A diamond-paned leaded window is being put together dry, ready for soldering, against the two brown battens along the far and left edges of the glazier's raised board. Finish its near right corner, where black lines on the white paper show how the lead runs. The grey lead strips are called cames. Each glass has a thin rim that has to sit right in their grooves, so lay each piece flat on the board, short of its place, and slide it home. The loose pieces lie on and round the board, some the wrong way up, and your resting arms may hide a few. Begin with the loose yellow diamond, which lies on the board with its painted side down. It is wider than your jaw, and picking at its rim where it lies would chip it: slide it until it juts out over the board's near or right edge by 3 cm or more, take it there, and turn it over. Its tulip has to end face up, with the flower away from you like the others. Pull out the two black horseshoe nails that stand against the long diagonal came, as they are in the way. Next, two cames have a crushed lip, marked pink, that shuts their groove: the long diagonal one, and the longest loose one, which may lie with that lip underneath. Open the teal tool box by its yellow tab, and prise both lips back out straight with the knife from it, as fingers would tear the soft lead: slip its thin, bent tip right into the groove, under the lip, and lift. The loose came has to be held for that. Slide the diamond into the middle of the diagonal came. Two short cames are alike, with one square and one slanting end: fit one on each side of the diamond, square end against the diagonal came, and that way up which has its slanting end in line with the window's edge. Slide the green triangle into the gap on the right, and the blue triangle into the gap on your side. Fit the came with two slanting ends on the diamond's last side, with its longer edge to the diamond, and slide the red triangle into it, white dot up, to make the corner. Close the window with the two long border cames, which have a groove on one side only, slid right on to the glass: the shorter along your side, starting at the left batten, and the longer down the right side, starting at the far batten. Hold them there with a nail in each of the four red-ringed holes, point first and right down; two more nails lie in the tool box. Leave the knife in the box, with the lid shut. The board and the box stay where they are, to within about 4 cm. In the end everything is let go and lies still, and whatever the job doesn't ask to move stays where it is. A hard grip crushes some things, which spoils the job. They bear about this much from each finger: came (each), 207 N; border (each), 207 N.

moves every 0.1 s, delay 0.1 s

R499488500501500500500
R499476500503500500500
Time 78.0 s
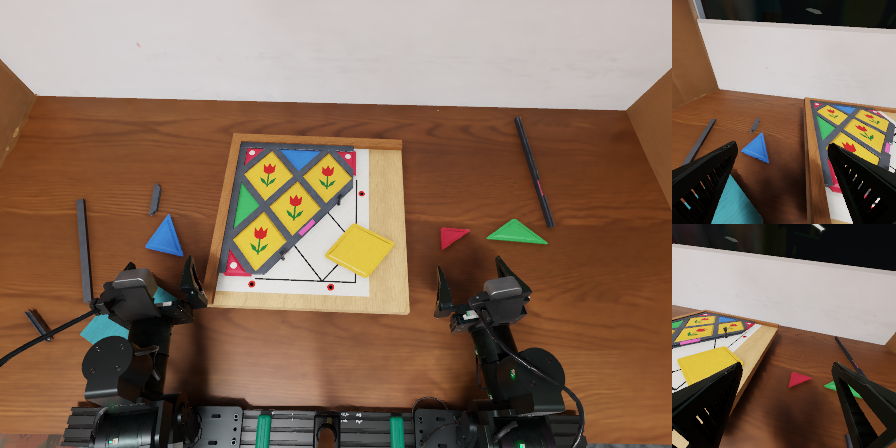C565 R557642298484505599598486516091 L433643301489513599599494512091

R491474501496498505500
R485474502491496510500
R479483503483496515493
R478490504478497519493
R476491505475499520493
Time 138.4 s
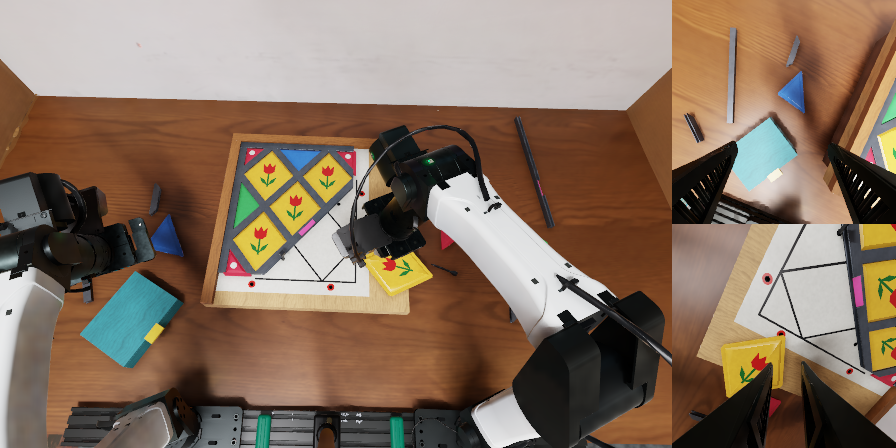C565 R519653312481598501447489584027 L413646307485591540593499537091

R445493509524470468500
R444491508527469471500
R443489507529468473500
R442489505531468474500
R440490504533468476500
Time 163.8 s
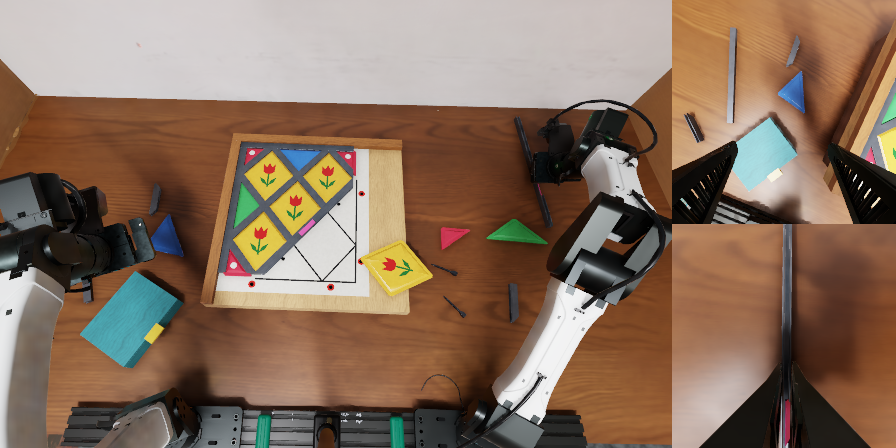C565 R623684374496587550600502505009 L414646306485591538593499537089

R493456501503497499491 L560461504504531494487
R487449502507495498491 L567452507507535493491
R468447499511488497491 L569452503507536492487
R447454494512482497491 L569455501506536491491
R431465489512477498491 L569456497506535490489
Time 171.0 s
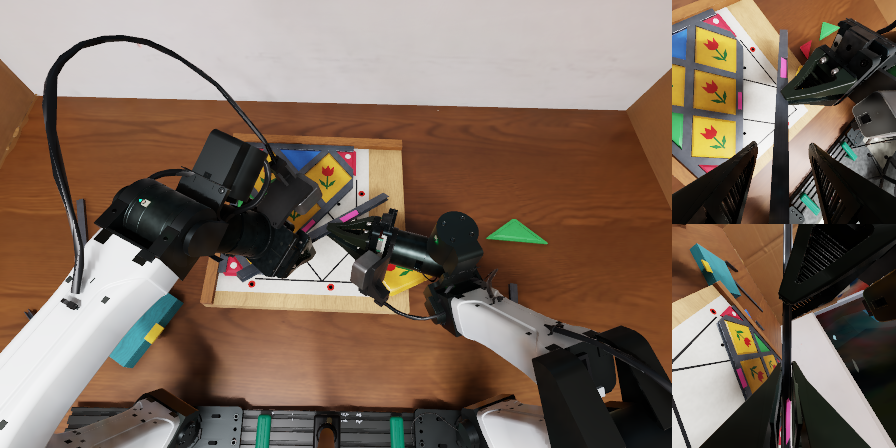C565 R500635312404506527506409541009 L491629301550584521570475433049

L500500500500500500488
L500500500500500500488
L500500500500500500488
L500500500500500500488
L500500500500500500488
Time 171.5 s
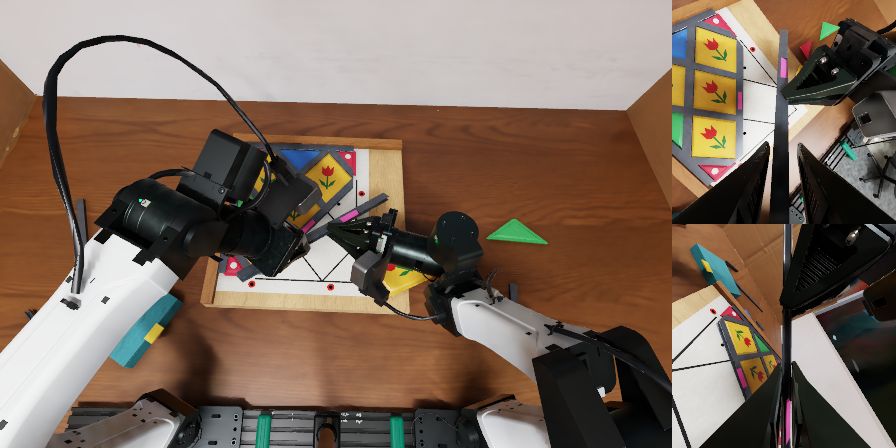C565 R500635312404506527506409541009 L491629301550584521570475433025

L500500500500500500488
L502499499499501499490
L503499498499501499492
L503499498499501499495
L502499498499501499495
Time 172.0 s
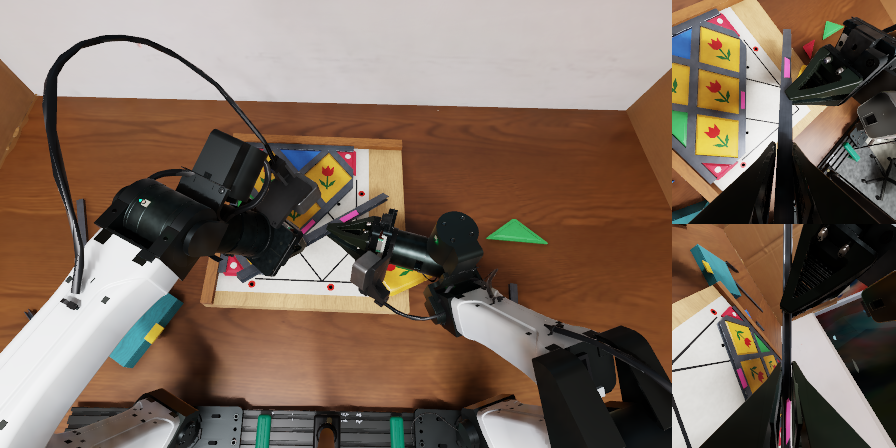C565 R500635311404506526506409541009 L491629301548585522571476434015

L502499498499501499504
L502499498
L502499498
L502499498
L502499498
L502499499
L502499499
L502499499
L502499499
L502499499
L502499499
L502498500
L502499500
R501500501500501499520 L502499500
R501500501500501499520 L502499500
R508499499500501500519 L501499501
R514498497501500500505 L495500507502498502500
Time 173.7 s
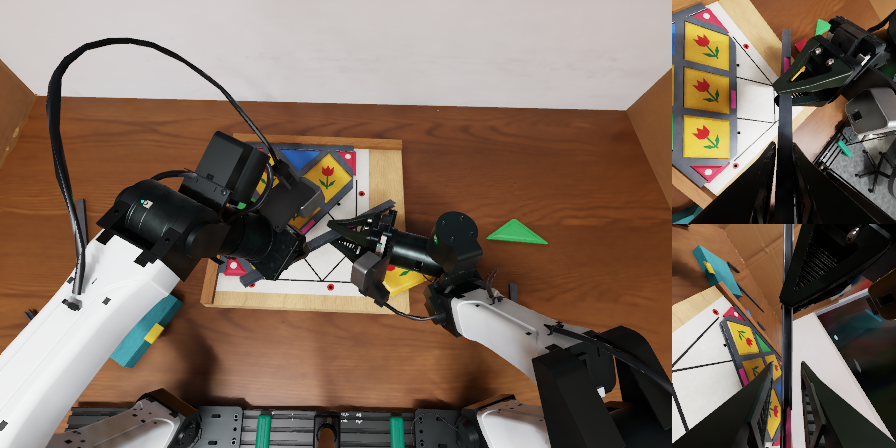C565 R500636311404506526506409542028 L493629299552584517568472433015

R517498494 L494501508503497503500
R515498494 L494500508503497503500
R512500492 L494500507503497503500
R512501492 L496499506503498502500
R513502492 L497499504
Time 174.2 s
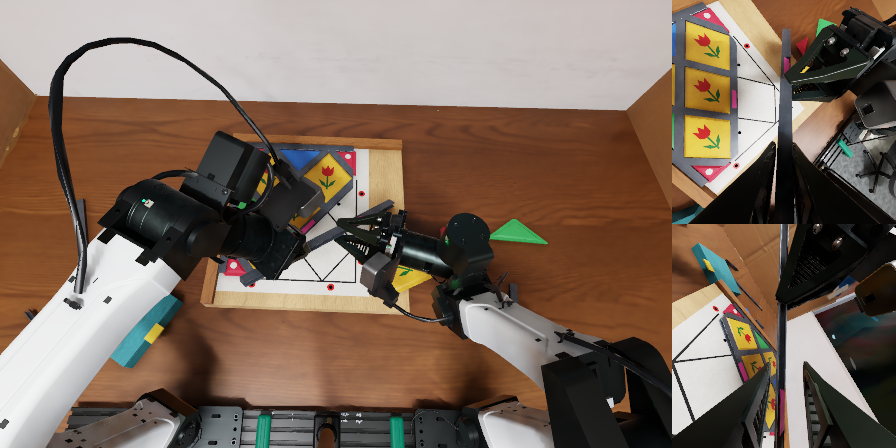C565 R504635311404506527506409541032 L492629300550584518569473433015

R513501492 L499499503
R512501492 L499499502
R512501493
R510501493
R507501494
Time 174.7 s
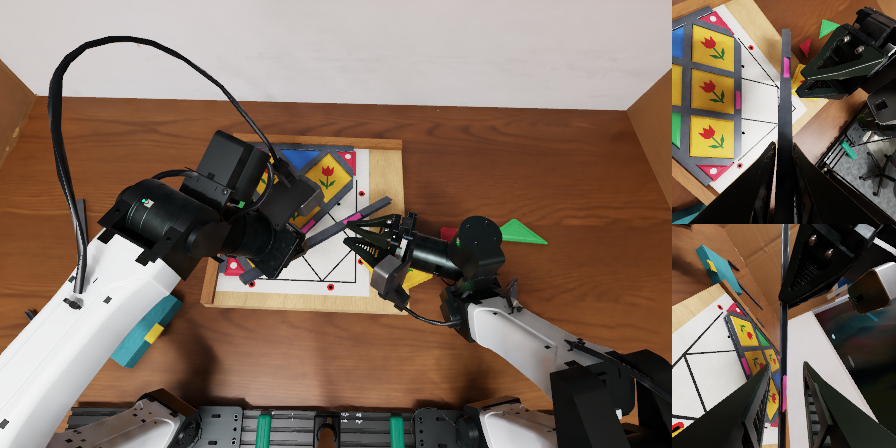C565 R508634310404505528506409541032 L492629300549585520570475433015

R505502494
R504502495
R504502496
R505501496
R504501497
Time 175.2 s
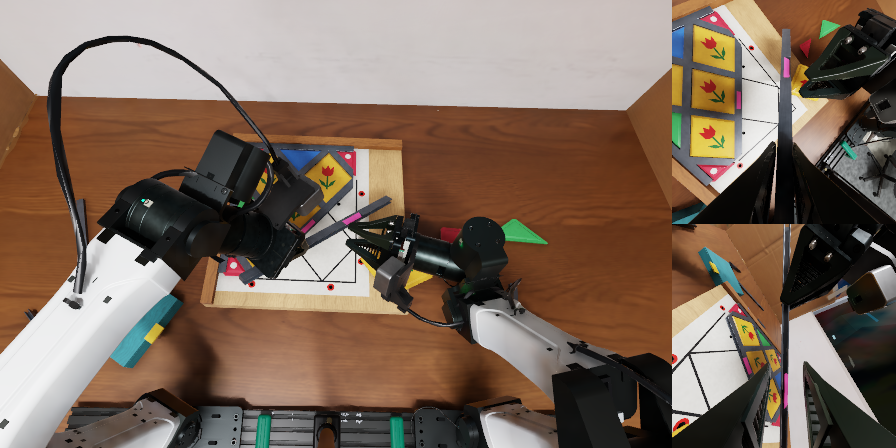C565 R509635309404506527506409541032 L492629301549585520570475433015

R502500497
hold
hold
hold
hold
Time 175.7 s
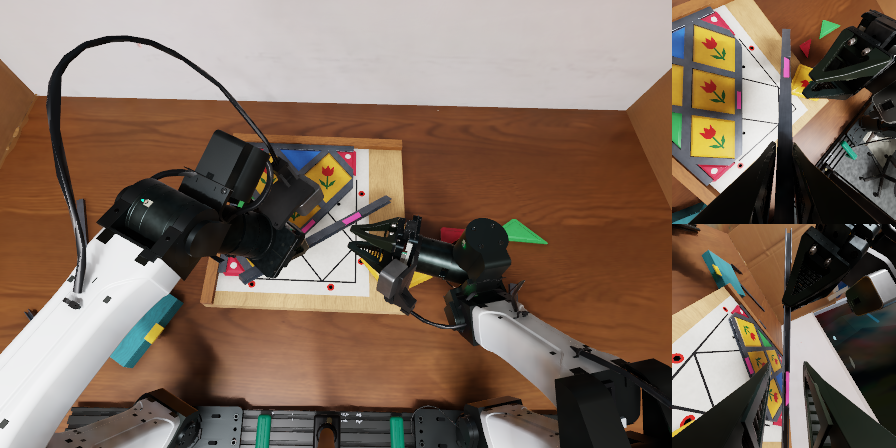C565 R509635308404506526506409541032 L492629301549585520570475433015

R512501504491508501500
R525502507482515501500
R534499509476522502500
R536497512475525503500
R537498513475526504500 L500484499
R539500514475527505500 L500468499
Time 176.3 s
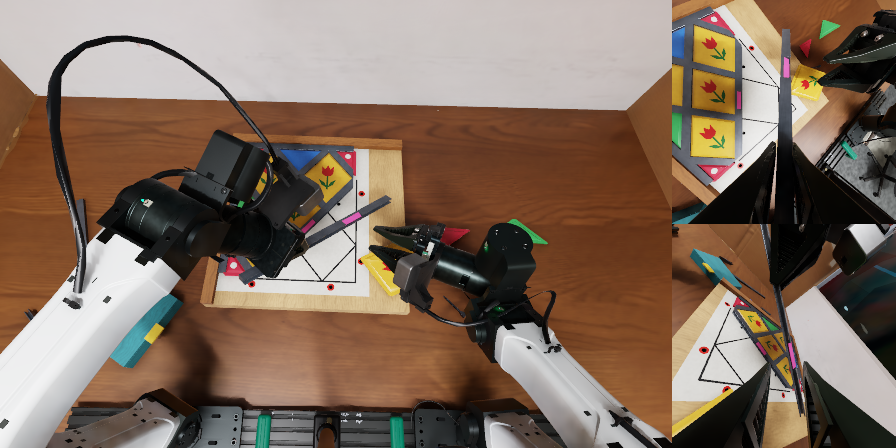C565 R520636308410515542516424563032 L492628301549585520570475433015

R540499514475528505500 L502466503501500500500
R540496514476528505500 L505476507502500500500
R540490515479529505500 L509515516505499501500
R541485517481529505500 L513545525510498501500
R542486515481530505500 L513569526510496503500
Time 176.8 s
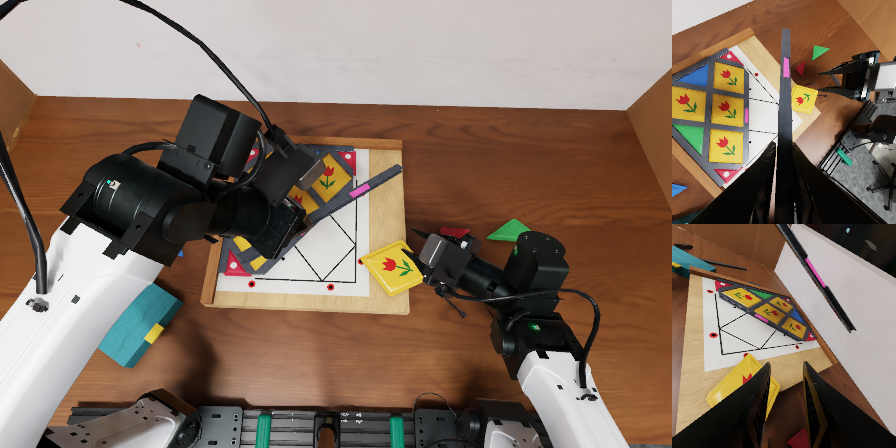C565 R535640308428533561544454577032 L495617307554579530569479430015

R543487514481530505500 L509578519507495504500
R544487512482531505500 L509575520509494503500
R544487511482532505500 L509575521509493502500
R545487509482532504500 L509580521507493503500
R545488508483533504500 L507585519505492503500
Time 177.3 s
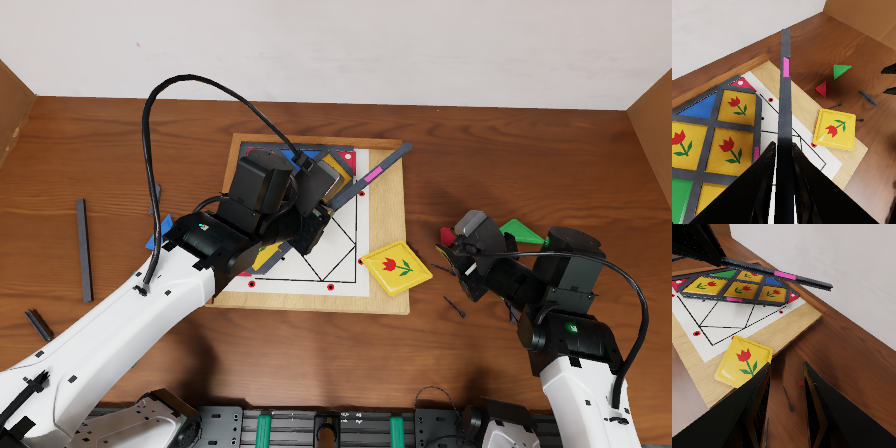C565 R551641308451552570574482565032 L503640322557565551571493430015

R546489508484533503500 L502575510501493505500
R547492506483534503500 L497562500498494505500
R548492505483535503500 L495540495497496505500
R548492504483535503500 L495526493496497504500
R548492502484536502500 L496525492496497503500
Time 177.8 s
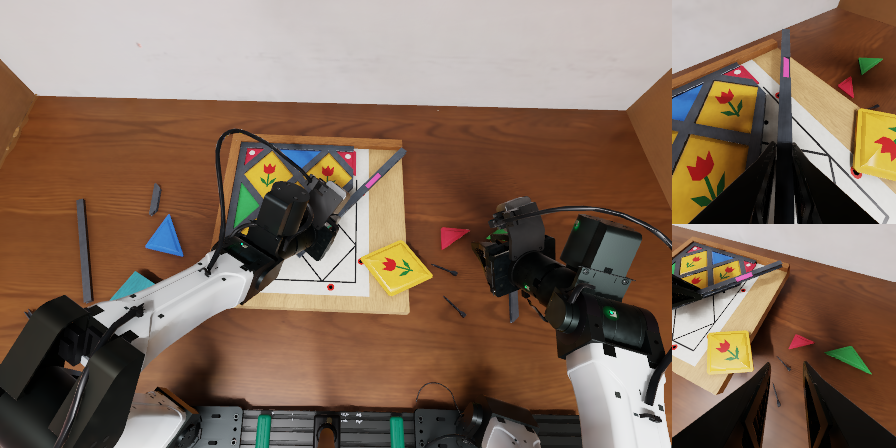C565 R566640307476570567594501533032 L505658328554561558574499433015

R548492501484536501500 L496530492496498503500
R548497499485536500500 L496530490495498504500
R549502499485537499500 L495528488494498504500
R549511496485537498500 L496522490495498504500
R549516496485537497500 L496520490496498503500
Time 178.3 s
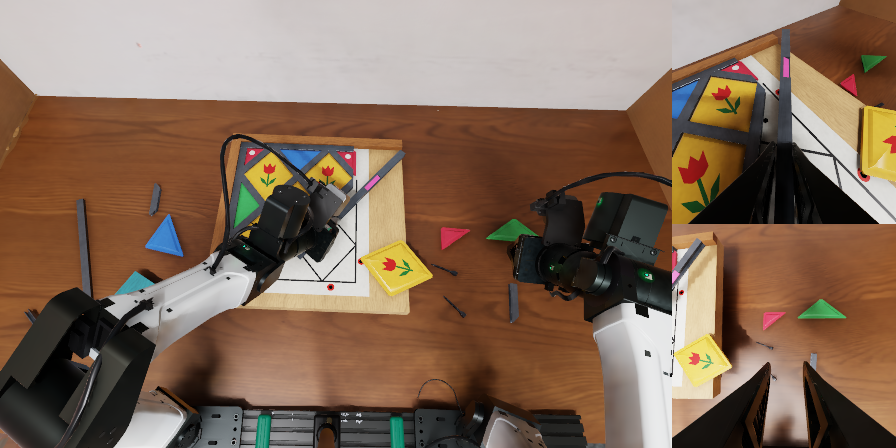C565 R581643304499586551599507490032 L505661329554560558574499433015

R536509498490527496500 L496520490496498503500
R523500502496517496500 L496520490496498503500
R514492505501509496500 L497517492496498503500
R510490507502506497500 L497509496498498502500
R509491507502504497500 L498504499
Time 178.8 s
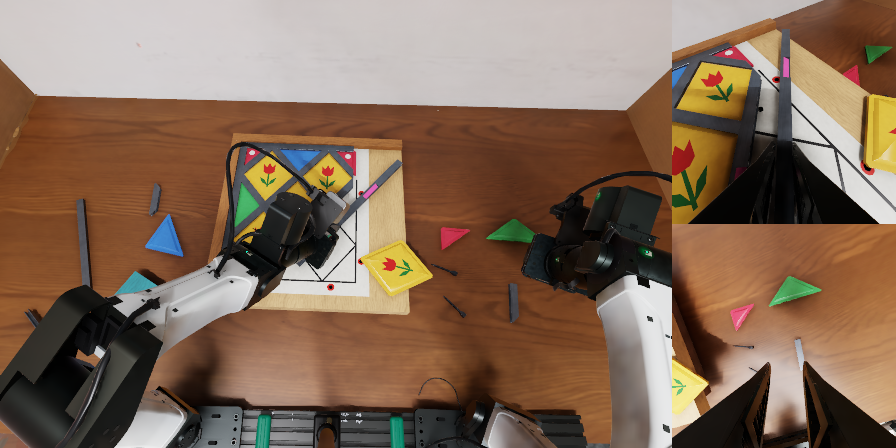C565 R589648301511592539594504465032 L505665326552563557575498433015

R508491507502503497500 L499502499
R506494505501502498500
R504497504
R502499502
hold
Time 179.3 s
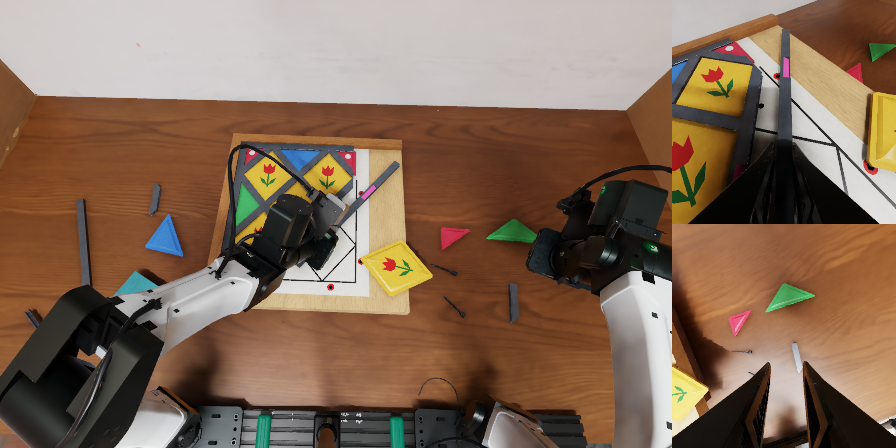C565 R591646303514591539593502462032 L504666326551564557575499434015

L500500500500501500522
L500500500500501500522
L500500500500500500513
hold
hold
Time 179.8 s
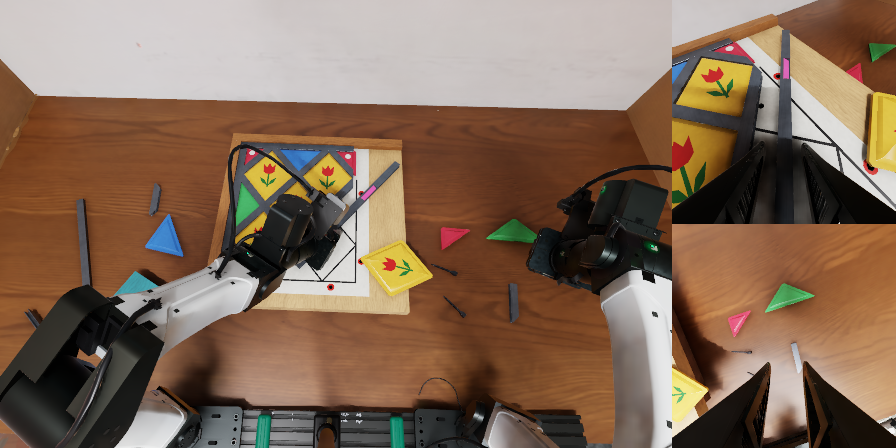C565 R591646303514591539593502462032 L504666326551564557575499434035

hold
L500490500502500499500
L500481500504500497500
L500471500505500496500
L499464500507500495500
L499473500505500497500
L499484500503500498500
L499492500
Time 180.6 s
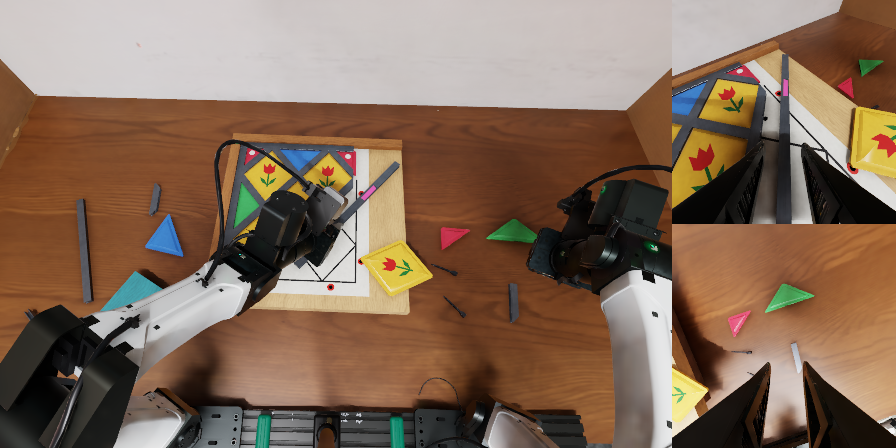C565 R591646303514591539593502462032 L504658326554558561575500434036

L499493500
L499493500
L499493500
L499493500
L500494500
L500497500
hold
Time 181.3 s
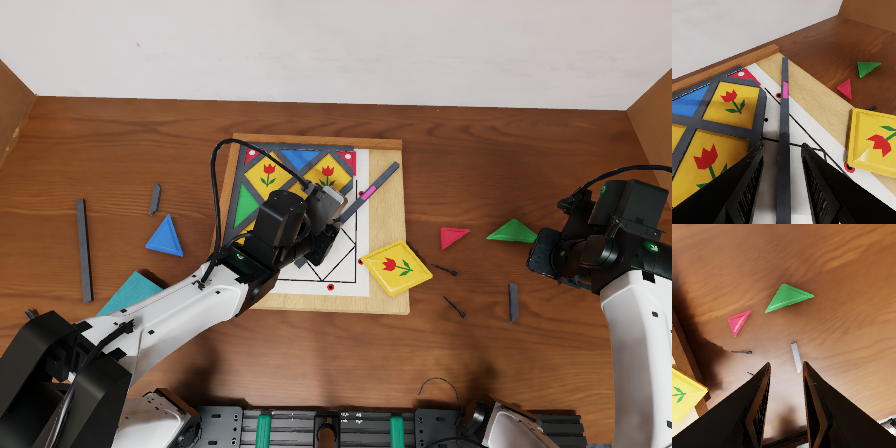C565 R591646303514591539593502462032 L504656326554558561575500434036

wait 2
L499491500501500499500
L497482500503499498500
L479483497499491497505
L461489494493482497505
L441499490488473497507
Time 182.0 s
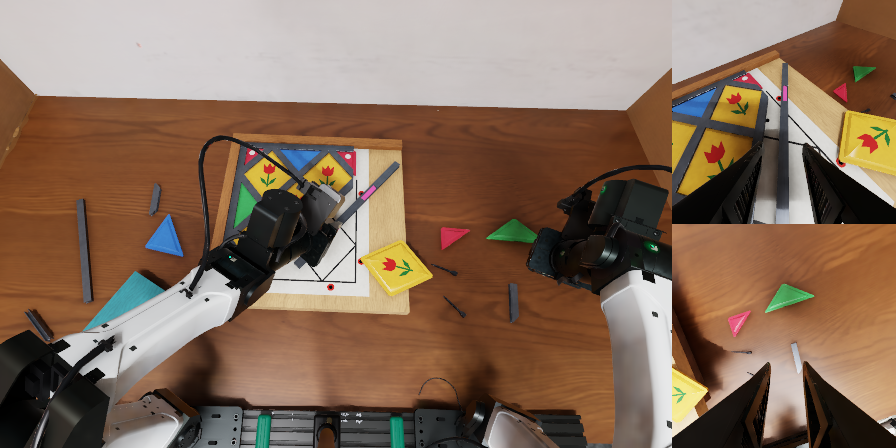C565 R591646303514591539593502462032 L502652324553557562577498436039

L430507489485467498505
L428509486485463498507
L428509484486462498505
L429508480487461498508
L429509477488460498506
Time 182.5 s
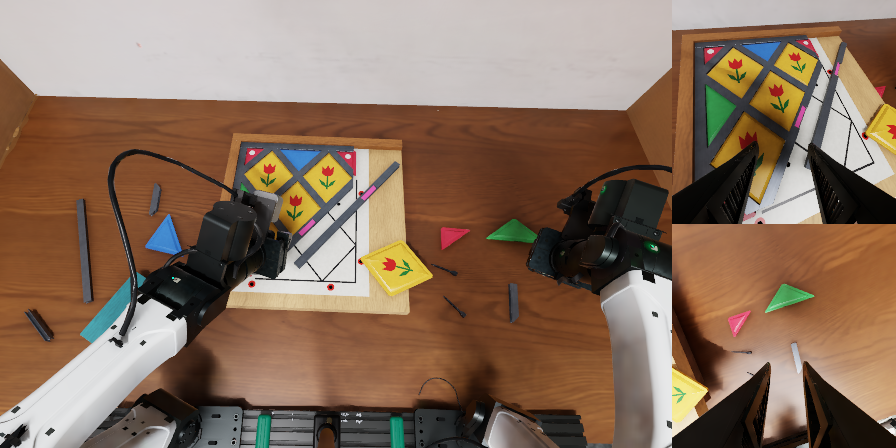C565 R591646303514591539593502462032 L476652316527571565595488473051

L432508474490459498508
L433509472491459499506
L435509469492458500507
L437509466492458501505
L440509463494458502500
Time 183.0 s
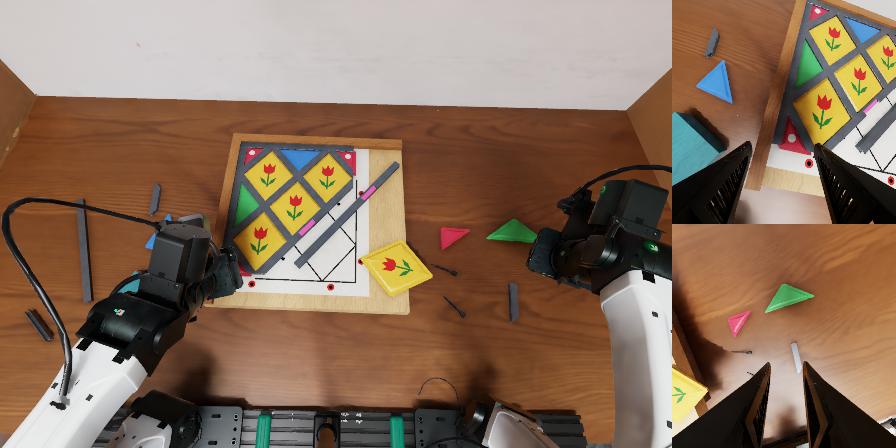C565 R591646303514591539593502462032 L450654303497581558596487523063

L442508461495458503500
L444509459496458505500
L446510457497458506500
L451524457497459507500
L455536458498461508500
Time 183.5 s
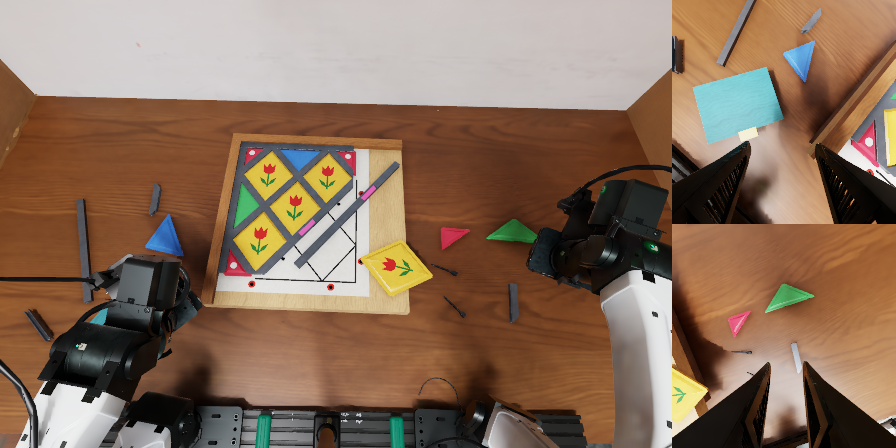C565 R591646303514591539593502462032 L429657286469585542573493568064

L468529471498472507500
L480515484499483506500
L488503494501491505500
L491503495500494504500
L493503496499496503500
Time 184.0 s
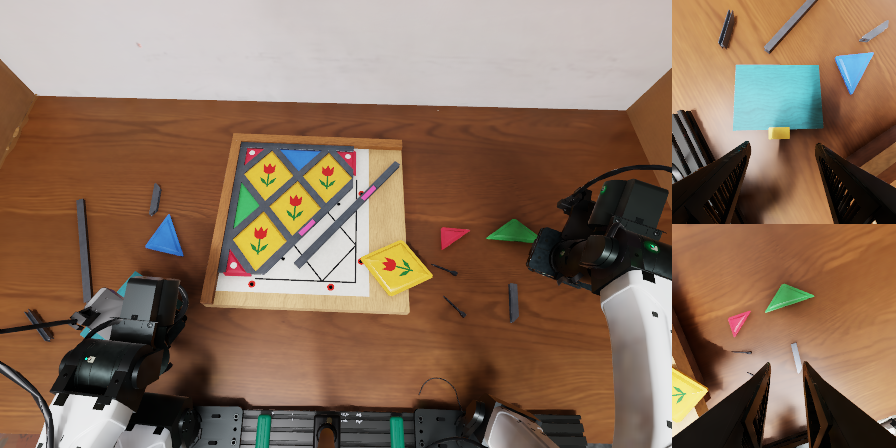C565 R591646303514591539593502462032 L421664278456584532553496585064

L493504496498496503500
L494503497498497503500
L496503498498498502500
L498501499
hold
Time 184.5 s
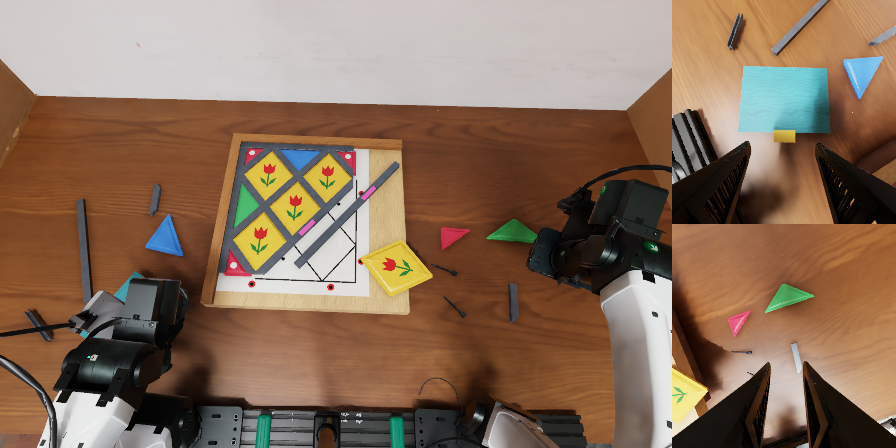C565 R591646303514591539593502462032 L419665277453583529550498586064

hold
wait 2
L503510500
L505519500
L505517498
L506516499
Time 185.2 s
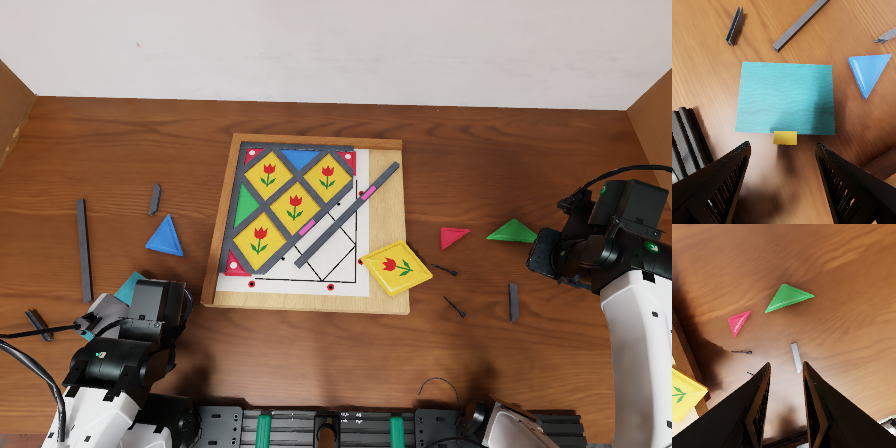C565 R591646303514591539593502462032 L419669277452583528549499587064

L506514501
L506516499
L504511499
L503505500
L502501501
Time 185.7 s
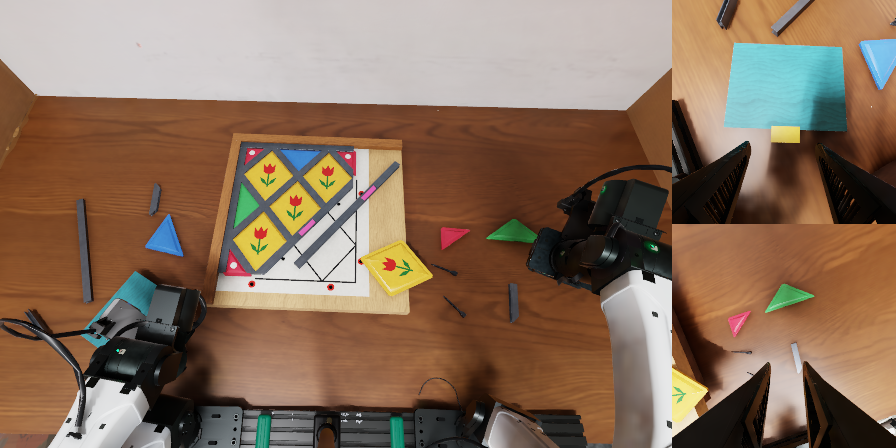C565 R591646303514591539593502462032 L421675276452583528549499587064

L501503502
L499506503
L498507502
L498507501
L498508501498502500500
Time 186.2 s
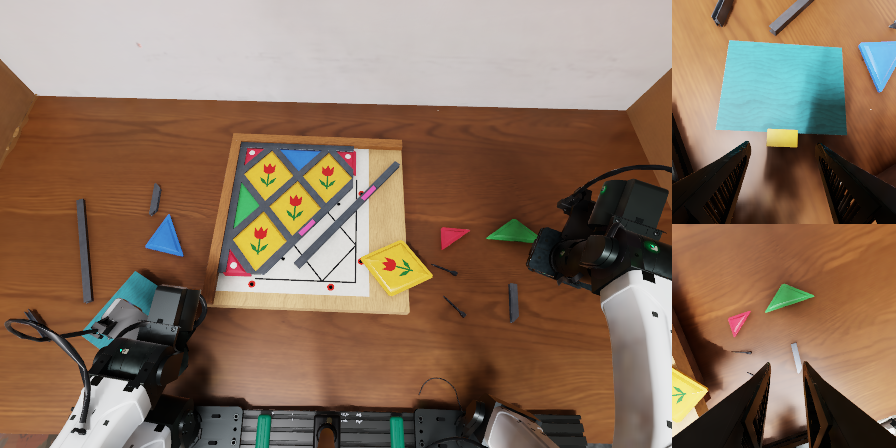C565 R591646303514591539593502462032 L420677278452583529548497588064

L498509501498503500500
L499507500498503500500
L501504499498503500500
L502502500498503499500
L502501500498502499500
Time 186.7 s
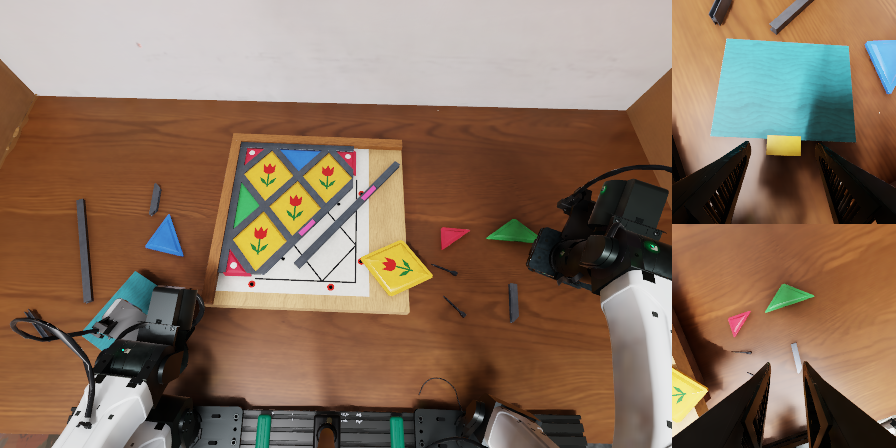C565 R591646303514591539593502462032 L419679278451582529548498588064

L503501500
L503500501
L503500501
L503500501
L502499501
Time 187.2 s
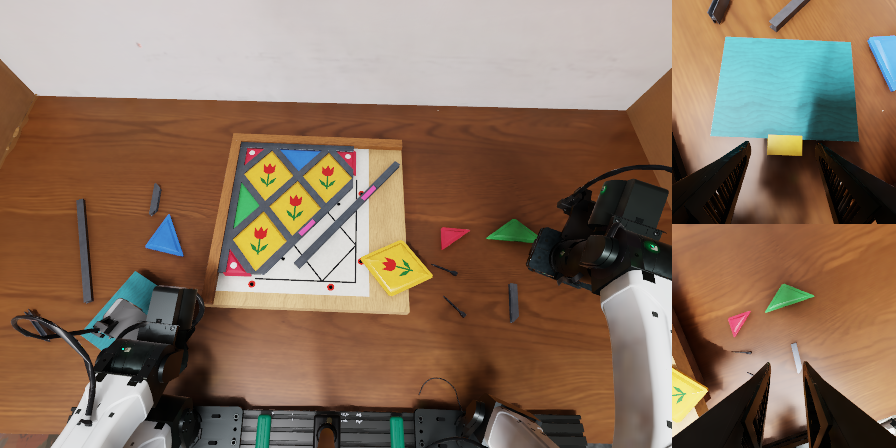C565 R591646303514591539593502462032 L419679278451583528549499587064

L501499501
L501498501
L501498501
L500498502
L500498503
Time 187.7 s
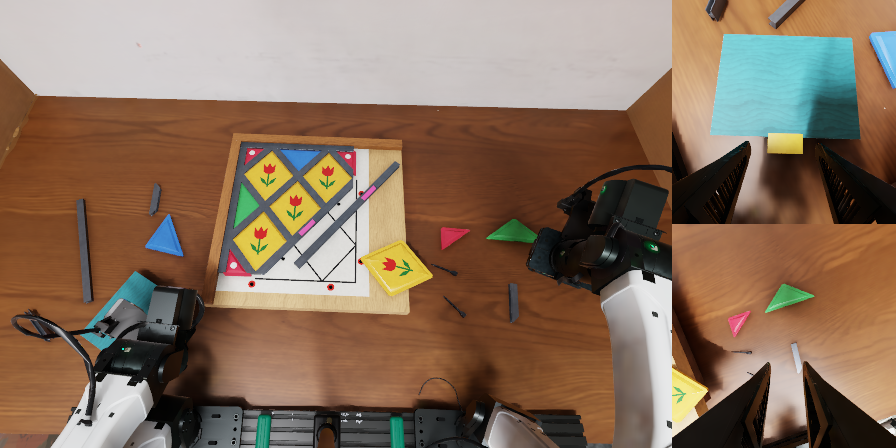C565 R591646303514591539593502462032 L419680277452583528549500587064

L500498502
L500498502
L500498502
L500498502
L500498502
L500498502
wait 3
L500500500501500500492
L500500500501500500492
